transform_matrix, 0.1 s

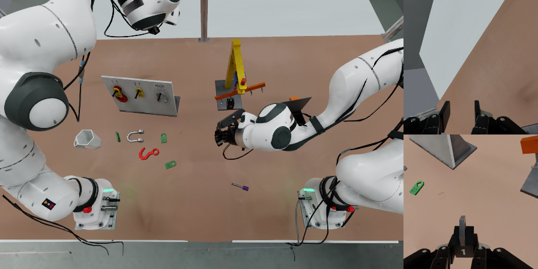R 248 -55 135, 35 44 -83, 60 -79 -16, 27. L 704 284 347, 51 50 -70, -51 -49 -71, 38. Camera -53 19 935, 36 1 -93, -1 -100 -1
right matrix: 0.723 0.595 0.351 0.248 0.436 -0.787 0.437 -0.055 0.536 -0.163 -0.828 0.135; gripper: 0.027
left matrix: 0.698 -0.506 0.507 0.704 -0.716 -0.487 0.501 0.284 -0.007 -0.712 -0.702 0.347; gripper: 0.038

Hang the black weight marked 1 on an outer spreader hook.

right matrix: 0.657 0.689 0.306 0.261 0.480 -0.696 0.535 -0.071 0.581 -0.205 -0.788 0.176; gripper: 0.000
left matrix: 0.699 -0.506 0.506 0.704 -0.715 -0.487 0.501 0.284 -0.007 -0.712 -0.702 0.347; gripper: 0.037
